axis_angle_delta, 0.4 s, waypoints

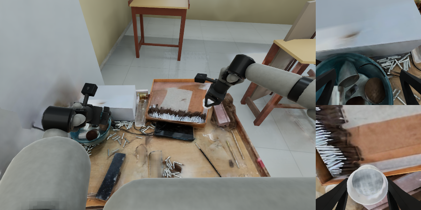R 559 -181 108, 12 22 -97, 87 -50 0, 49. L 485 294 120, 68 -15 -72, -21 -98 1, 88. Base. Camera 63 62 612, 69 -2 -73, -1 -100 1

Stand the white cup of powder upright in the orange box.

right position: 5.3 0.2 -2.1; rotation: -0.06 -0.12 0.99 3.6; gripper: 3.9
left position: 0.0 0.0 0.0; rotation: -0.44 0.88 -0.18 0.1; gripper: 9.0
base: 0.0 0.0 0.0
